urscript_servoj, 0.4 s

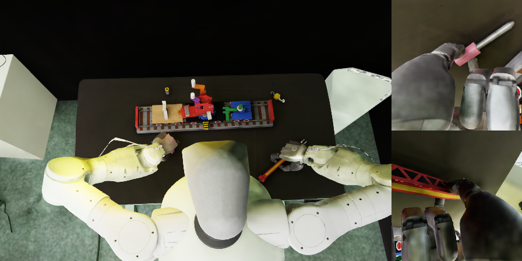R joints 108 -75 -69 101 -113 -28 19, 254 -304 25, -19 29 -94, -85 -53 1, 14, tips -28 -86 195, -26 -105 196, -15 -76 99, 4 -80 92, 22 -87 79. L joints 91 -55 -43 111 -120 2 -24, 353 161 19, 5 7 -100, 86 -52 0, 14, tips -31 93 191, -30 114 191, -12 79 97, 5 80 91, 24 86 80. Camera 3 52 1301, 32 -1 -95, -7 -100 -1
servoj([1.8927, -1.3162, -1.1956, 1.7564, -1.9745, -0.4953, 0.3381]) # right
rq_move(218) # right
set_thumb([-0.028, -0.086, 0.195]) # right
set_index([-0.026, -0.105, 0.196]) # right
set_middle([-0.015, -0.076, 0.099]) # right
set_ring([0.004, -0.080, 0.092]) # right
set_little([0.022, -0.087, 0.079]) # right
servoj([1.5961, -0.9571, -0.7448, 1.9439, -2.0951, 0.0316, -0.4202]) # left
rq_move(218) # left
set_thumb([-0.031, 0.093, 0.191]) # left
set_index([-0.030, 0.114, 0.191]) # left
set_middle([-0.012, 0.079, 0.097]) # left
set_ring([0.005, 0.080, 0.091]) # left
set_little([0.024, 0.086, 0.080]) # left

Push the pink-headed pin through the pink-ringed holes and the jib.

servoj([2.1698, -1.5400, -1.1429, 1.9306, -2.0143, -0.1224, 0.3264]) # right
rq_move(255) # right
set_middle([-0.015, -0.076, 0.100]) # right
servoj([1.7520, -0.9746, -0.7336, 2.0270, -2.1415, 0.1033, -0.2122]) # left
rq_move(254) # left
set_thumb([-0.031, 0.092, 0.191]) # left
set_index([-0.030, 0.114, 0.190]) # left
